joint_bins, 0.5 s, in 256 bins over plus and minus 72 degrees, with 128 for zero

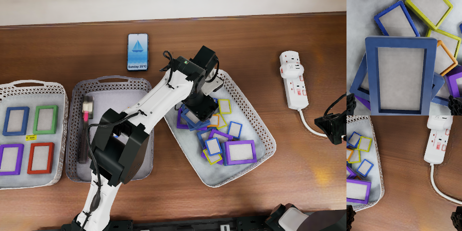R joints -48 77 80 -79 -33 -55, 241 -373 262, 53 23 -82, 25 -96 -11, 88. L joints -38 129 108 -60 9 11, 357 -59 80, 2 -22 -97, -76 -64 13, 84. Camera 16 28 905, 36 -1 -93, -4 -100 -1

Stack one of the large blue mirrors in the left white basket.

128 128 128 128 128 128 255 128 129 127 129 128 127 241
